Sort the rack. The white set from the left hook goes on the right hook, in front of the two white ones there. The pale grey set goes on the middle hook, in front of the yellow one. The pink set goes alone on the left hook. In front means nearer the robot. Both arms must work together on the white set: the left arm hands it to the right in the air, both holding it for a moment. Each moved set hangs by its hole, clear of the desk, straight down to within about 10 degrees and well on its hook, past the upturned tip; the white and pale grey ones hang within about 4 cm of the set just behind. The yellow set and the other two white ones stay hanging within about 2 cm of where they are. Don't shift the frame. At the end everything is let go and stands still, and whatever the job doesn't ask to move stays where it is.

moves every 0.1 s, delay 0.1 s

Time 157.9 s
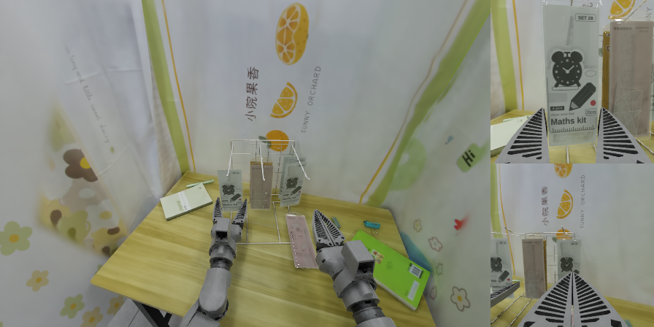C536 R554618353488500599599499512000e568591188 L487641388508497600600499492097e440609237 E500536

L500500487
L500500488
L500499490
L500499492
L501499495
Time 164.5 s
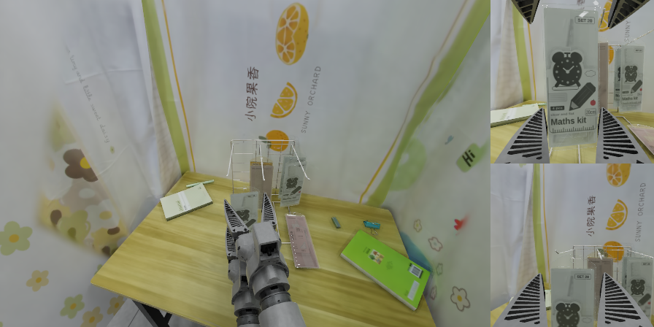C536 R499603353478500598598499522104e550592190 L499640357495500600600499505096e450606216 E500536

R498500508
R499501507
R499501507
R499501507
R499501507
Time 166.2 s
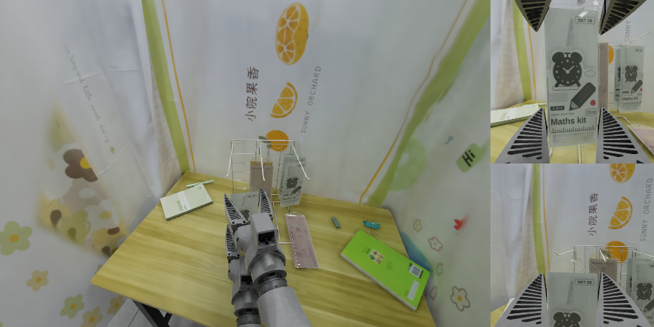C536 R498603358477500597597499523097e548594194 L499640357495500600600499505096e450606216 E500536

R500500500500500500495
R500500500500500500507
hold
hold
hold
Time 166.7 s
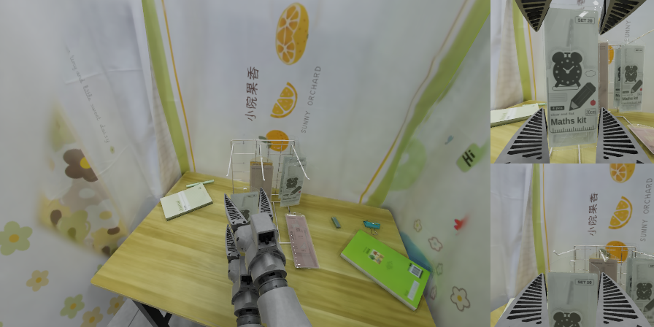C536 R498603358477500597597499523097e548594194 L499640357495500600600499505096e450606216 E500536

L500500500500499500514
L500500500500499500510
L500500500500500500506
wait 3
L499501498
L499502497
L499502484
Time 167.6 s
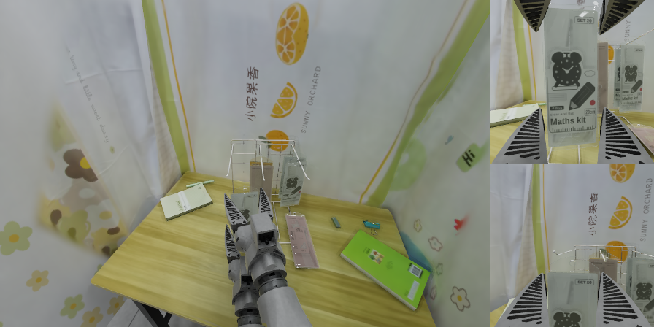C536 R498603358477500597597499523097e548594194 L499640357494500600600500506105e450606214 E500536

L499503472
L488503469
L476502473
L474502479
R515500501500501500500 L478503485
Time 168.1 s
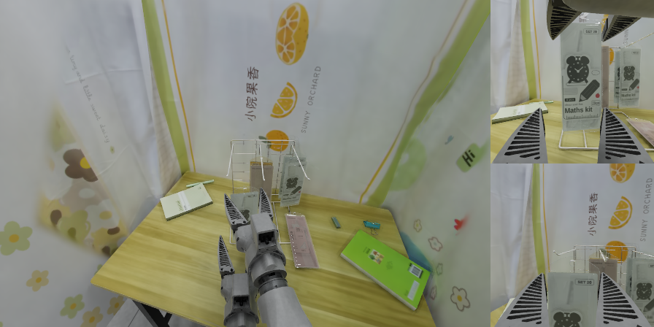C536 R498603358477500597597499523097e549594194 L493640345494499600600500506105e445603208 E500536

R530500501500502500500 L479502489
R525499500 L484501493
R524498499500501500500 L492501496
R530498500500502500500 L497501498
R535499501500503500500 L497501499
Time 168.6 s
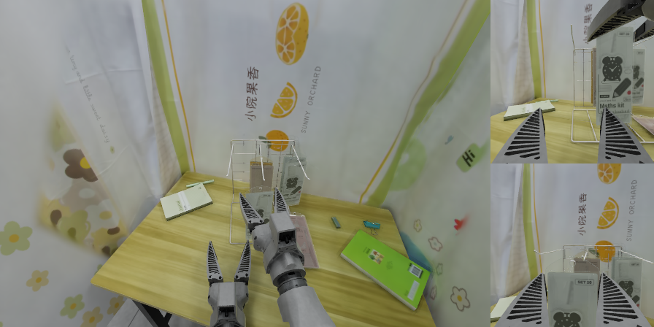C536 R513603359481500598598499519097e552594192 L488641342495500600600500505105e441601204 E500536

R522499500 L497501500
R523499500 L497501500
R531499500500502500500 L498501500
R535499500
R522499500
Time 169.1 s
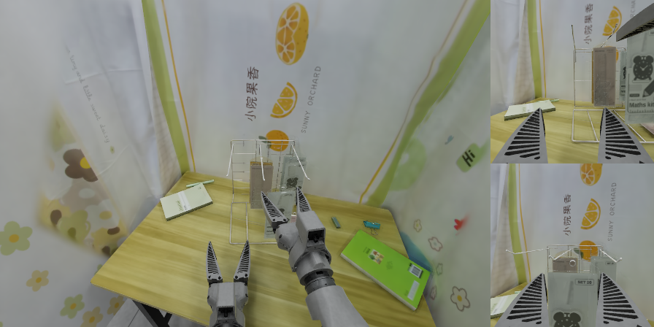C536 R529603359485501599599499515097e556593190 L487641342494500600600500506105e441601204 E500536

R521498502500501500500
R524498504
R524499504500502500500
R518499503
R512500502
